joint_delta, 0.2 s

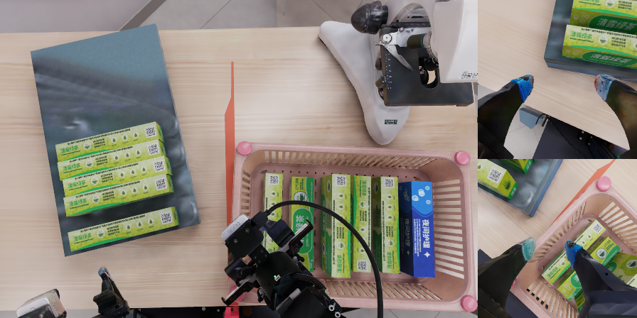R joints 19 39 -59 112 34 -20 -53, 244 -30 146, 43 35 -83, 64 -76 1, 41. L joints 48 -12 -7 119 -22 21 22, 169 253 125, 66 28 -70, 38 -93 -1, 80. Camera 292 -18 714, 13 -1 -99, -3 -100 0

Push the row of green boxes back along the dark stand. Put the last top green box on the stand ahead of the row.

R445535526536496416517501 L500500500500500500500499
